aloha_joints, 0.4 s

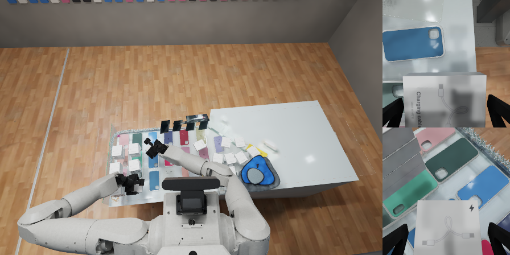R joints -44 -1 79 59 -48 -32 -5, 595 283 25, 39 54 -74, 81 -58 0, 87. L joints 42 81 -92 -108 13 10 36, 316 361 23, -1 -34 -94, -100 1 1, 88. Camera 8 3 1411, 48 -2 -88, -3 -100 0
[0.730, 1.419, -1.610, -1.884, 0.223, 0.183, 0.621, 0.98, -0.765, -0.026, 1.374, 1.025, -0.844, -0.564, -0.085, 0.97]

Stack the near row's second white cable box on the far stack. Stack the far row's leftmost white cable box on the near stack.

[0.737, 1.432, -1.605, -1.902, 0.227, 0.190, 0.631, 1.00, -0.769, -0.048, 1.353, 1.092, -0.855, -0.615, -0.110, 1.00]
